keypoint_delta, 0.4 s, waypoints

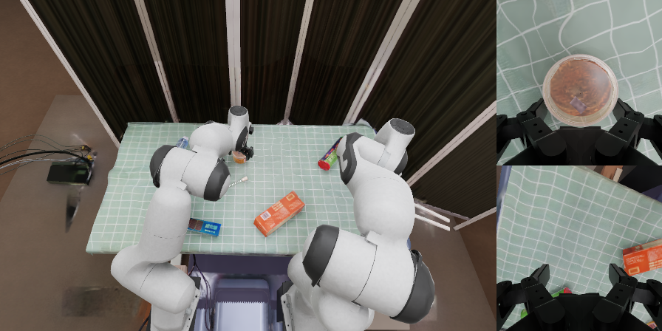R 442 905 488, 0 100 0, -94 0 -34, 78. L -21 1132 745, 0 100 0, 94 0 -35, 85. Camera 1181, 2 85 52, 100 -2 0

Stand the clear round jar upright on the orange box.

R499499500501500502501501500 L508508519500501502500499502
